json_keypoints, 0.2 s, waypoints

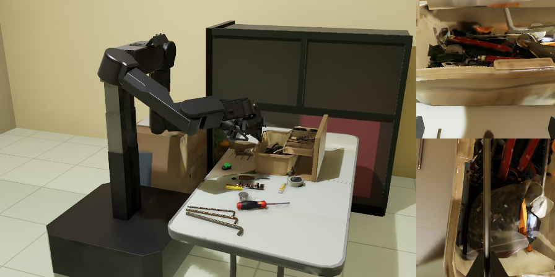R 527 69 148, 23 40 -89, 94 13 31, 5. L 437 230 98, 92 -1 -38, -1 -100 0, 99. Camera 936 -1734 818, -32 88 -34, 94 34 0
{"right": {"points": [499.3, 21.3, 254.3, 515.7, 67.3, 144.0, 539.3, 70.5, 151.6]}, "left": {"points": [326.2, 231.2, 144.6, 436.3, 170.5, 98.2, 437.7, 289.8, 98.7]}}

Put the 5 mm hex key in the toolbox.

{"right": {"points": [513.6, 31.2, 262.4, 534.6, 76.7, 152.9, 553.5, 79.5, 159.6]}, "left": {"points": [325.2, 232.3, 142.6, 435.3, 171.6, 96.3, 436.7, 290.7, 96.7]}}
